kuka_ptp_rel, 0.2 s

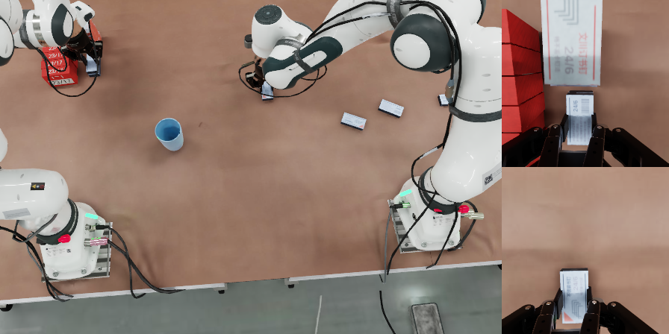R joints 29 35 16 -112 -16 145 54, 421 -89 21, 0 -1 -100, 4 -100 1, 35. L joints -3 27 0 -123 1 149 -6, 566 503 35, -1 0 -100, 5 -100 0, 34. Camera -277 4 1184, 34 -2 -94, -8 -100 -1

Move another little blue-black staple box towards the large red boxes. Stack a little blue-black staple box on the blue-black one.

R: PTP_REL {A1 0.14, A2 0.16, A3 -0.10, A4 0.22, A5 -0.10, A6 -0.07, A7 0.14}
R: GRIP(0.0)
L: GRIP(0.0)
